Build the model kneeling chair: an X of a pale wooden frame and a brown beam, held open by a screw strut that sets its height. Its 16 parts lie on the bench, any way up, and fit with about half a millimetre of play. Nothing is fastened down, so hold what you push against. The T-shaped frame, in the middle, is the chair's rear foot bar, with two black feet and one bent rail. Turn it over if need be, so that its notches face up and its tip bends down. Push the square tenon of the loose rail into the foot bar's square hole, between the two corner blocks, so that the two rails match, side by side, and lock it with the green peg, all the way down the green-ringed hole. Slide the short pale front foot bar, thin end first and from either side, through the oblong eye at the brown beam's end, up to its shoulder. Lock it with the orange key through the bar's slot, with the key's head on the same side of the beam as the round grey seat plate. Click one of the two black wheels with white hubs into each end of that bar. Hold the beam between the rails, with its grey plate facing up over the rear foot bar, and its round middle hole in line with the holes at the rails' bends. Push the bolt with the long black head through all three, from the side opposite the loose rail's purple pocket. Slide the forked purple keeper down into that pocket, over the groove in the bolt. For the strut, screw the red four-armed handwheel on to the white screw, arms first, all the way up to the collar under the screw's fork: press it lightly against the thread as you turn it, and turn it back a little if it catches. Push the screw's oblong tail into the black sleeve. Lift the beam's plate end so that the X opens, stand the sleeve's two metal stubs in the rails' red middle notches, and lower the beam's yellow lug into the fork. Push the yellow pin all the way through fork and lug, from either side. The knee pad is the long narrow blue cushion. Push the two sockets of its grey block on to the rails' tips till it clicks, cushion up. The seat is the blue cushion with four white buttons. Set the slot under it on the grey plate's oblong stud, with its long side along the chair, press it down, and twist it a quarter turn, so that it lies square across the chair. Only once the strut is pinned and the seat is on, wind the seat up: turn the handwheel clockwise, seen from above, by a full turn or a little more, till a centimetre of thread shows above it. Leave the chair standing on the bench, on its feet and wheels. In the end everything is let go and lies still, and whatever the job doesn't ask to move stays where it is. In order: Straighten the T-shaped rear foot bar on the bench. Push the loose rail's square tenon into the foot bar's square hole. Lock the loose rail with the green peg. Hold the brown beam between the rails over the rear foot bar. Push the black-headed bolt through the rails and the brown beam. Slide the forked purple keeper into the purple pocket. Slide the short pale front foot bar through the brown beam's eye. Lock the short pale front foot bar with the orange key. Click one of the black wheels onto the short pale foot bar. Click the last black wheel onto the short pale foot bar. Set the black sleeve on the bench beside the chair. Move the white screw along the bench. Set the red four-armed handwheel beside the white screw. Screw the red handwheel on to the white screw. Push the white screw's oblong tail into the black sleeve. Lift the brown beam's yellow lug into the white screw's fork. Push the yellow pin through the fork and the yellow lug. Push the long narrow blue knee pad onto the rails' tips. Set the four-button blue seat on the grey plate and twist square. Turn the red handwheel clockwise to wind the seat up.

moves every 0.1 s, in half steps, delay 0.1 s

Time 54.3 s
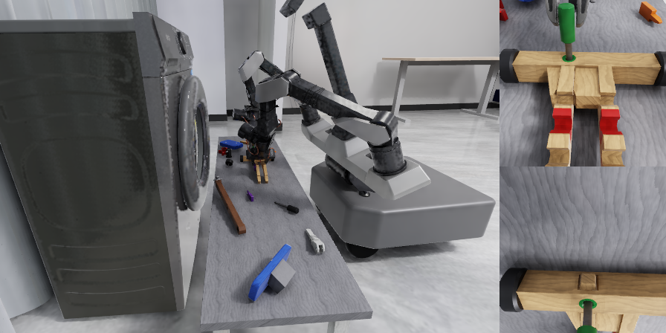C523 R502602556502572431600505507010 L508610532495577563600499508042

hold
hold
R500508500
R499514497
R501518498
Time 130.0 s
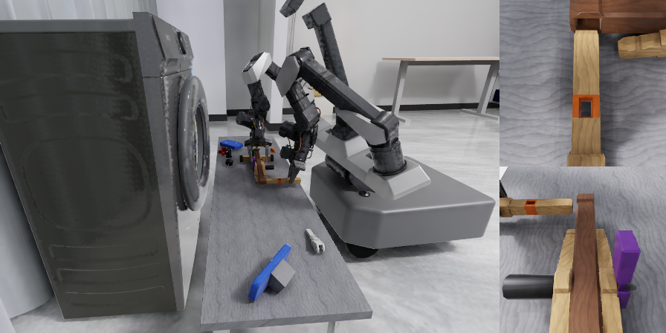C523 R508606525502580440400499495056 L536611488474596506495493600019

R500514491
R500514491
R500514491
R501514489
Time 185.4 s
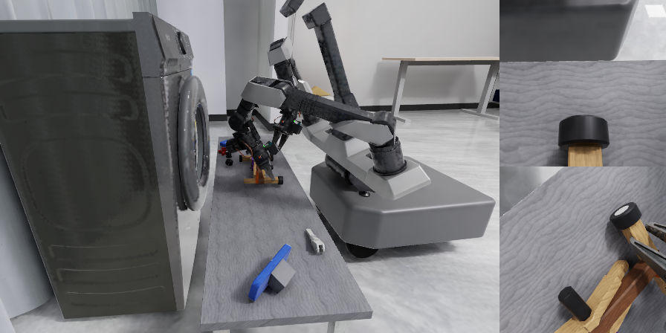C523 R522589518464591479439460432051 L520609489549587500504498400017

R472512516473562475500
R472510516474562476500
R472510516475562475500
R472510516477562476500
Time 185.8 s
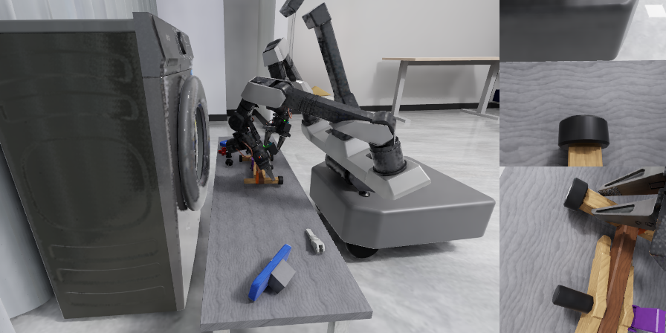C523 R518592521471593476409466475051 L520609489549587500504498400017

R470508517477564476500
R472506516477564476500
R471504518479562477500
R472504516477562476500
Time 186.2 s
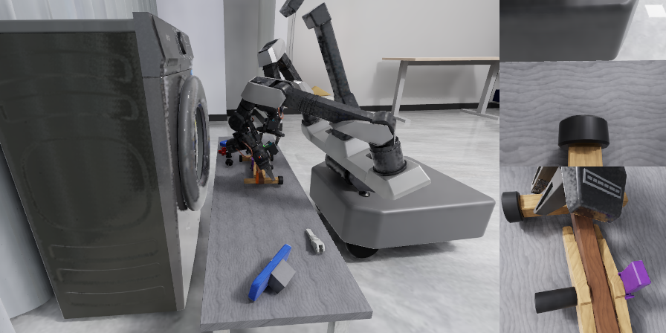C523 R513593524477593472404484524051 L520609489549587500504498400017

R471504518477564476500
R472504521480564475500
R473502519480562475500
R471500518480562475500
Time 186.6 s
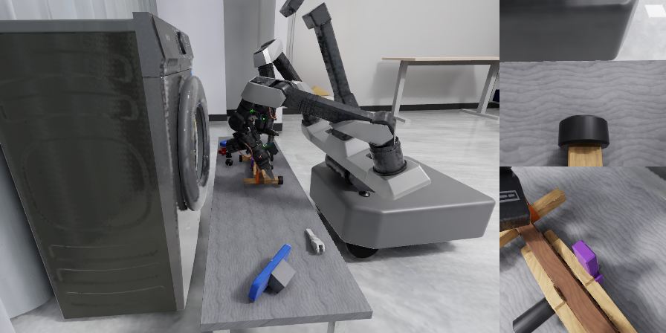C523 R509594527482593467426509566051 L520609489549587500504498400017

R470500520481564473500
R471498523481562473500
R472498521481562473500
R471496523481562473500
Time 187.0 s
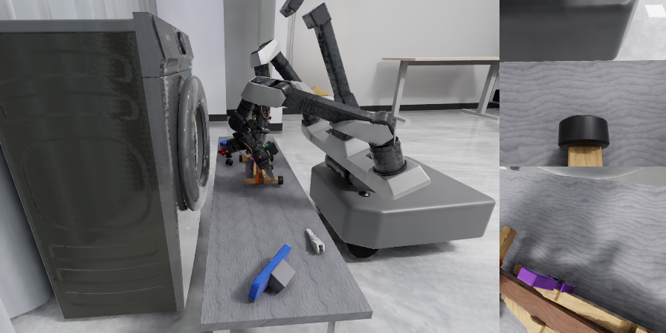C523 R504594530485591461468533589051 L520609489549587500504498400017

R471496523482562471500
R470496524482562471500
R473494524482560471500
R472494525482560471500
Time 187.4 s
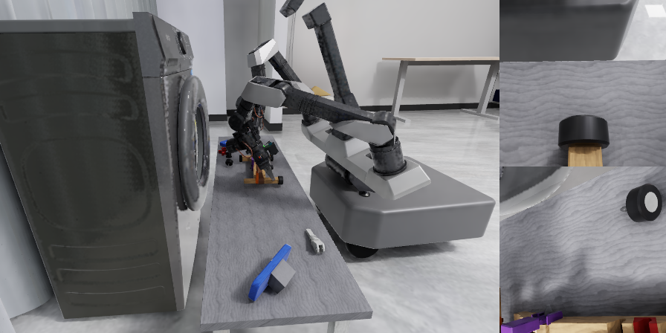C523 R500593534486588455519547586051 L520609489549587500504498400017

R472492525481562469500
R474490526481560469500
R474490526481558469500
R473488528480558466500
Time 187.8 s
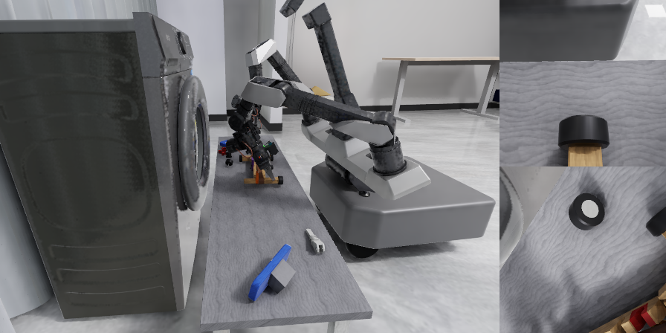C523 R495592538487585449565546560051 L520609489549587500504498400017

R472488530481558464500
R471486532481558464500
R472486530481558464500
R467490530480556466500
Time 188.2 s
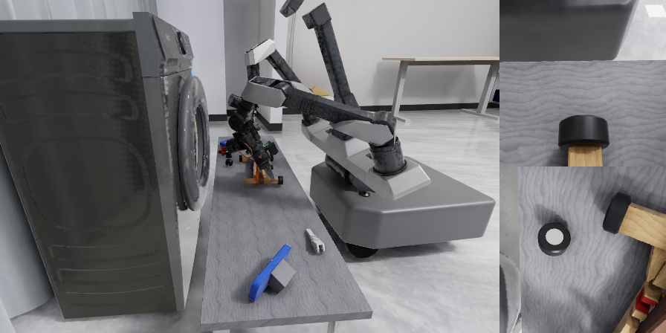C523 R491589544487580442594529519051 L520609489549587500504498400017

R467494530479556465500
R454510529480554466500
R441522527482550467500
R440556517492528482500
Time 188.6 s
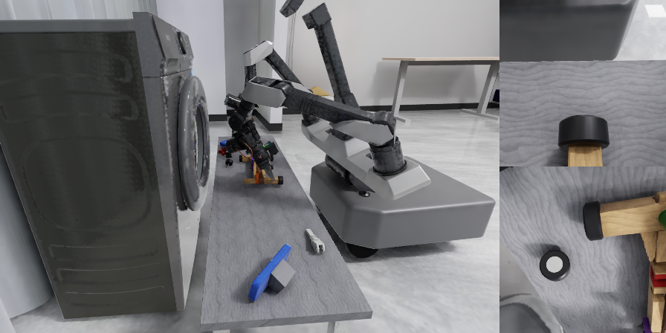C523 R483590548484575435597502478051 L520609489549587500504498400017

R448582507499508497500
R474562501
R495530502
R496502502
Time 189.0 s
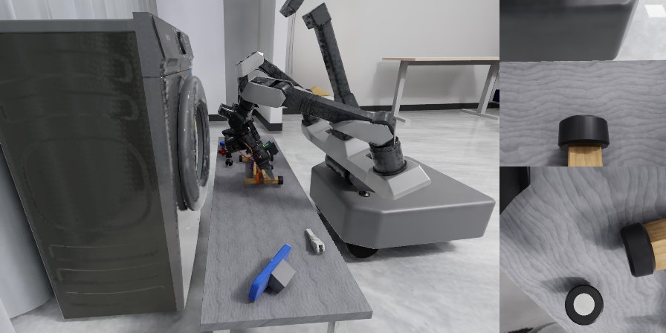C523 R477600549483575436597499474051 L520609489549587500504498400017

R495498502
R495498502
R496498500
hold
hold
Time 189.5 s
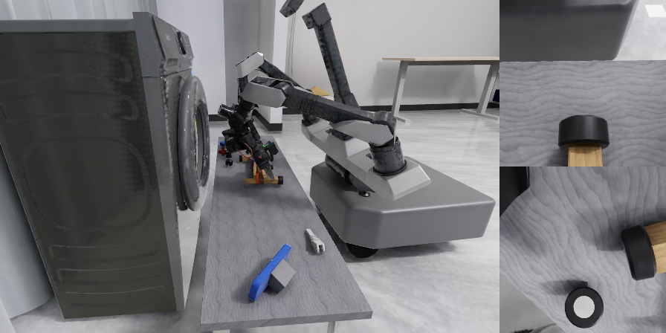C523 R476600549483575436597500474051 L520609489549587500504498400017

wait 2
R496520486
R492538477500498500500
R499546474
R504542477
R502532480
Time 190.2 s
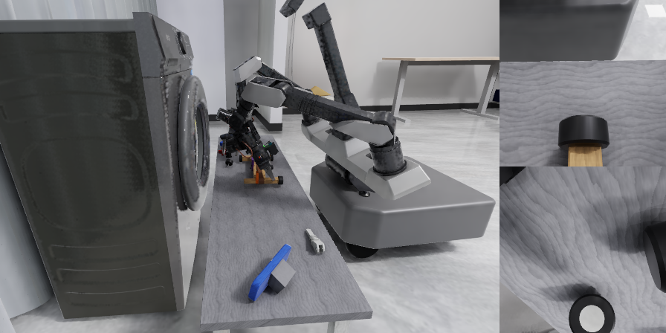C523 R474606545482574435597501475051 L520609489549587500504498400017

R503526483502498497500
R501522487
R500514491
R505514491
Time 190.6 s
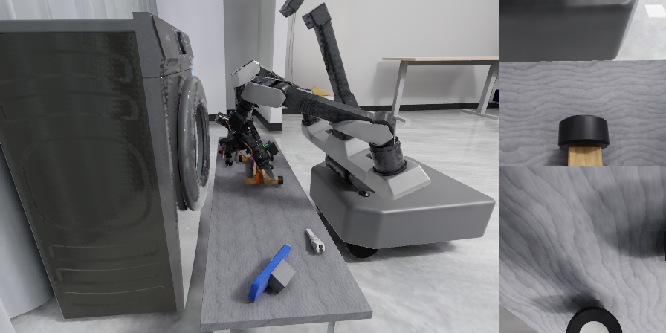C523 R473609543483574435597501476051 L520609489549587500504498400017

R505516491
R504516489
R502516488
R502510492
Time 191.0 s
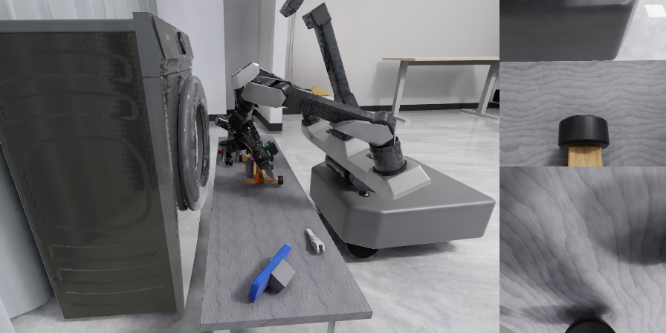C523 R473612541484575436597500476051 L520609489549587500504498400017

R503506495
R504504498
R501502498
R503502499
R504502498
R504502498
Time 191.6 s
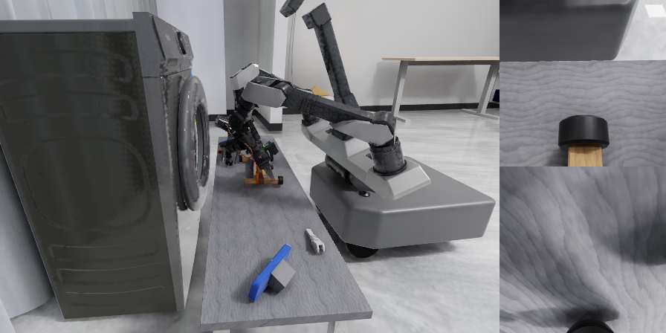C523 R473612541484575436597500476051 L520609489549587500504498400017

hold
hold
hold
R502502501500500500460
R502500501500500500460
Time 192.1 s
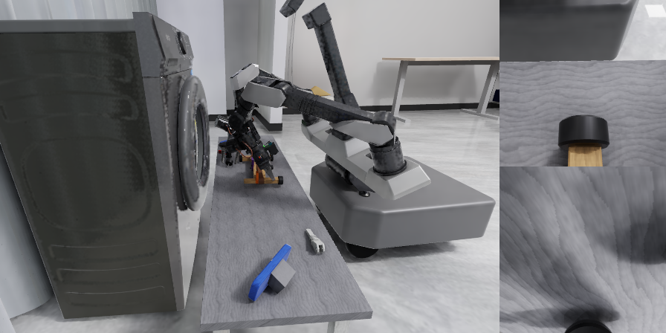C523 R473612541484575436597500476036 L520609489549587500504498400017

R500500500500500500464
R498500499500500500468
R500500500500500500468
R500500500500500500468
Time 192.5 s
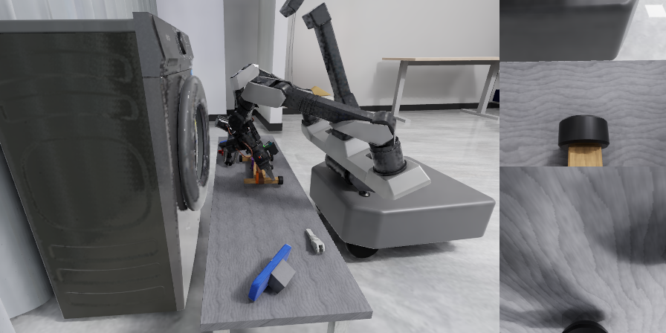C523 R474612541484575436597500476033 L520609489549587500504498400017

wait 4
R502484501 L502504501504500500490
R502472501 L502506501507500499490
R500464500 L502506501507500499490
R498474499
R500480500
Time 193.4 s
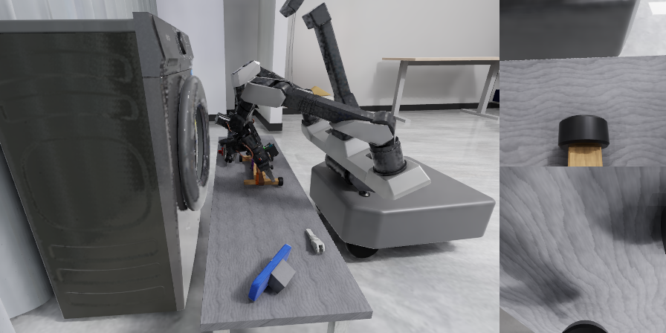C523 R473608541483575436597501475033 L520610489548588503504501400017

R502482501
R500480500
R498480499
R501480498
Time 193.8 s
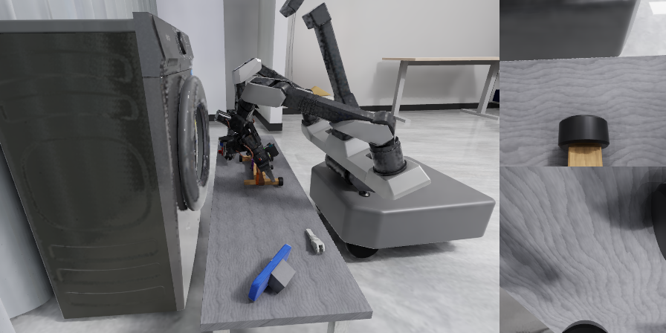C523 R473605541483575436597500475033 L520610489548587503503501400017

R501480498
R500486500
R500492500
R502496501
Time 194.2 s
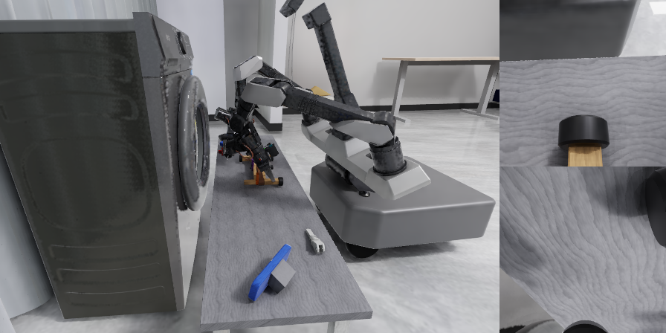C523 R473603541483575436597501475033 L520610489548587503504502400017

hold
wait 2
L500500500500500500520
L500500500500500500520
L499500497500500500515
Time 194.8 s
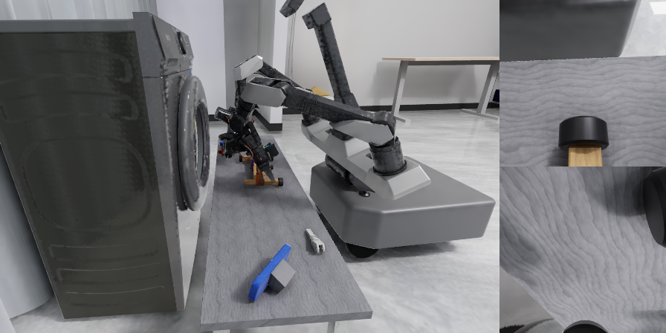C523 R474602541483575436597501475033 L520610489548587503504502400034

hold
hold
hold
hold
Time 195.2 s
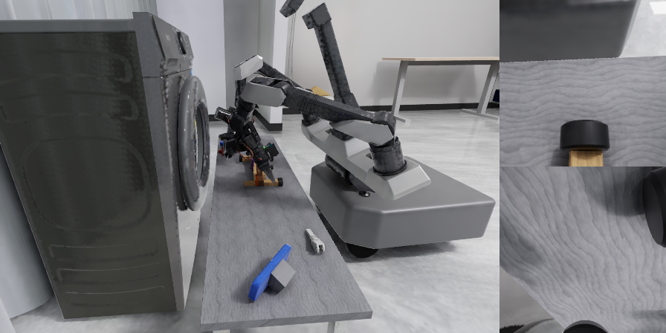C523 R474602541483575436597500475033 L520610489548587503504502400036

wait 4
L488476500
L474454501
L463436504505482498511
L462432506510466499511
R509496464510480524490 L467430502513450493506
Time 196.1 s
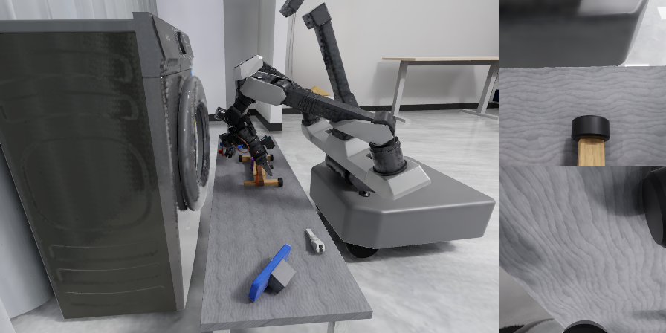C523 R474602541483575436597500475033 L515600490550586512515505401046

R518490427522462547490 L470428504517440491500
R532476399522454554490 L470426499519438488500
R535466398520456555490 L469420498520438486500
R542458402519458556490 L468414496521440484500
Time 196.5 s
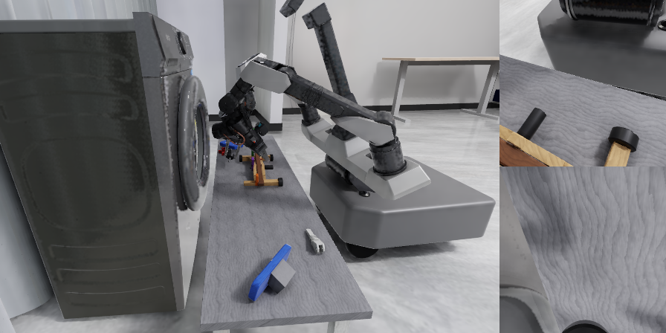C523 R478600526472578444593537506033 L510585491545577545558513419047

R545452404520458557490 L467408493524442482500
R556440405520460557490 L468400487525444480500
R561430408519462559490 L470396483528444479500
R571422416520464557490 L484436488516468488500
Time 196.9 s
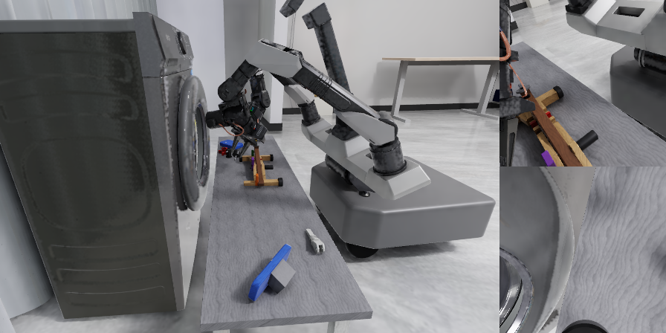C523 R487589509454572448563568539033 L503565491531559575587513453047

R576416423520468557490 L496480491503492499500
R581408433520472555490
R587406444519474552490
R556442465507484529490
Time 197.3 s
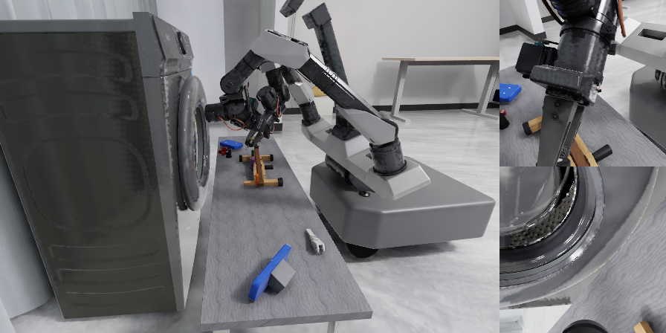C523 R501572497437559450522575562033 L502562489528558577589514457047

R525478484497494505490
hold
hold
hold
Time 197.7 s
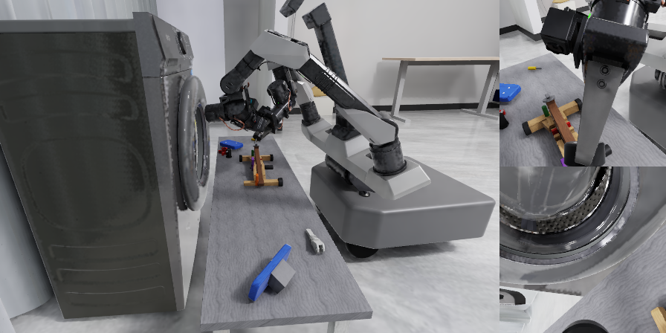C523 R505569495437557447518577561033 L503562489528558577589514457047

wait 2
L505512516498498499500
L508520530497496498500
L514516528
L511514522500498500500
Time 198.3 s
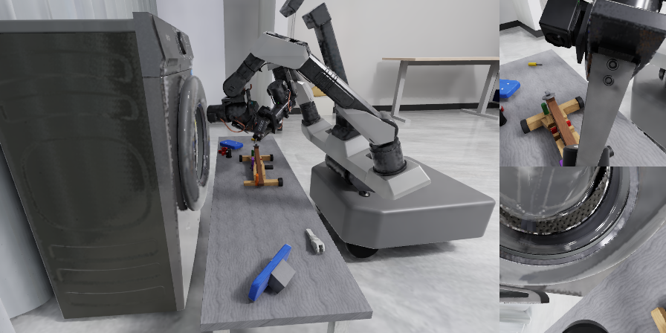C523 R505569495437557447518577561033 L504566493528558576590512458047

L506512517
L507510516
L507506513
L505506512
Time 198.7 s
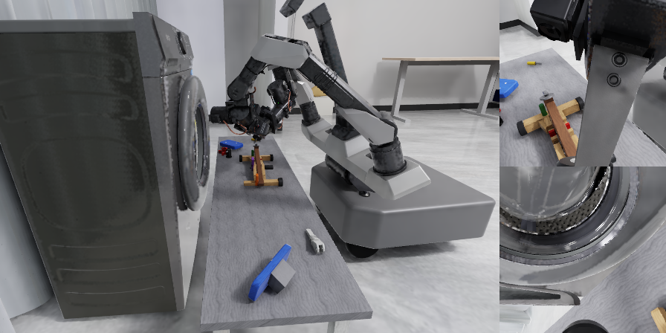C523 R505569495437557447518577561033 L505568497527559577591512459047

L505506512
L503508511
L505508512
L503506506
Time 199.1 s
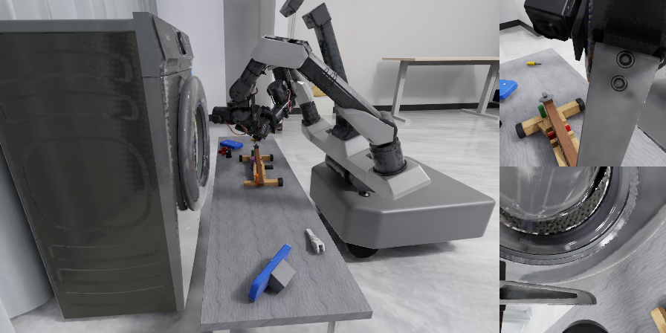C523 R505569495437557447518577561033 L506570499526559577591512459047

hold
hold
hold
L498500499498498499460
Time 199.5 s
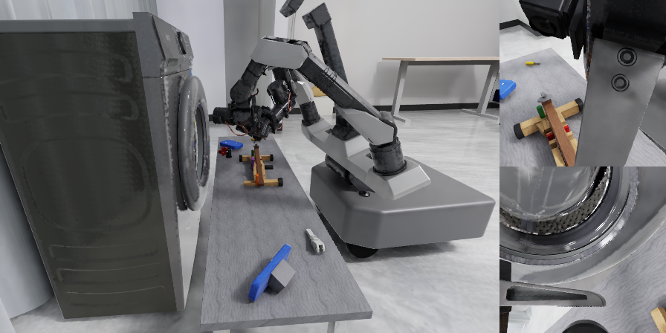C523 R505569495437557447518577561033 L506570499527559577590512459047

L498500499498498499460
L500498500500500500468
L500498500500500500468
L500498500500500500468
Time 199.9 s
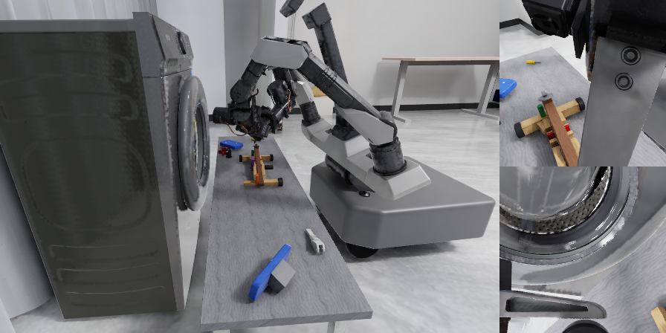C523 R505569495437557447518577561033 L506570499526559576591512460033

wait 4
R500500500500500500519
R498500499500500500519
R500500500500500500515
hold
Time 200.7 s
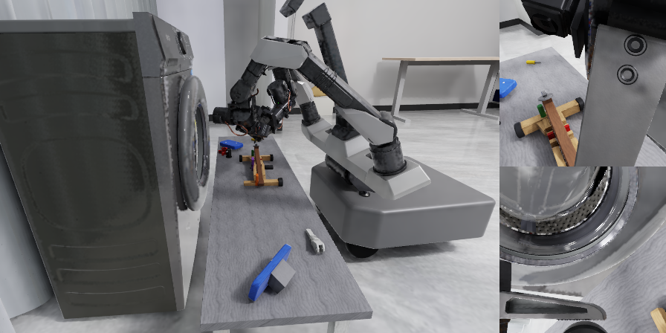C523 R504569495437557448519577561050 L506570499526559576591512460033

hold
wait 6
R519484515
R538466531
R550454538
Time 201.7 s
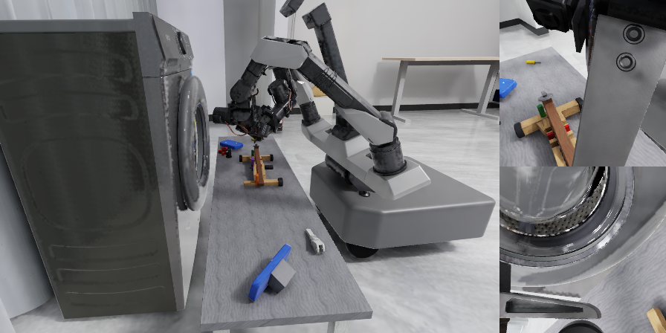C523 R508568498437558449519576562050 L506570499526559576591512460033

R550448538
R530468524
R512486507
hold
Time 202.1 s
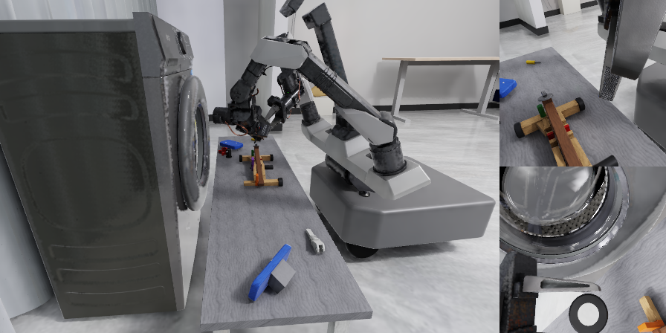C523 R514561503437557447519577561050 L506570499526559576591512460033

hold
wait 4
R502538476521498500482 L489530496481482485490
R503576451540496502482 L476558493463464472490
R511598435551492504490 L471570495459456475490
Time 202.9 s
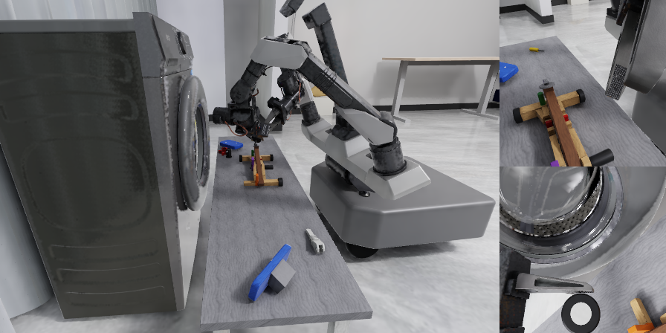C523 R513567500436563455518568571034 L504575498523566571596496472033

R517606441557490505500 L471570495459454475490
R522608448561488507500 L472564493463450477490
R524608454562486508500 L470564492465448480490
R529604466564482509500 L470558492468446484490
